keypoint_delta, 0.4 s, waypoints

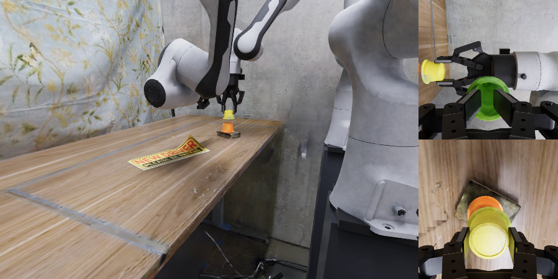R 90 130 1032, 0 100 0, 91 0 -41, 39. L 0 34 865, 41 1 91, -1 -100 1, 20. Camera 254, 0 25 97, 100 0 0

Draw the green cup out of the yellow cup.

R498503500535500483464500515 L500500500499470500500530499
